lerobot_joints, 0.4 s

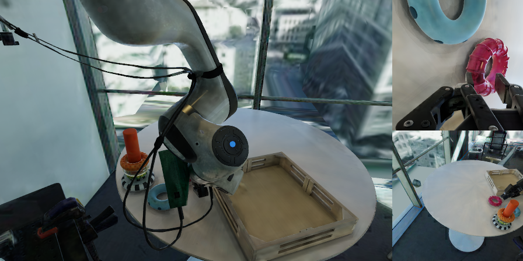R joints -23 31 10 -128 70 140 -56, 525 1 46, 23 64 -73, 26 69 68, 33. Camera 206 -425 495, 55 69 -48, 78 -63 -1
{"j1.pos": -23.4, "j2.pos": 31.2, "j3.pos": 10.3, "j4.pos": -128.2, "j5.pos": 70.0, "j6.pos": 139.6, "j7.pos": -56.4, "grip.pos": 38}

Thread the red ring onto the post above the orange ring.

{"j1.pos": -22.9, "j2.pos": 34.2, "j3.pos": 10.8, "j4.pos": -126.6, "j5.pos": 71.2, "j6.pos": 140.9, "j7.pos": -57.6, "grip.pos": 37}
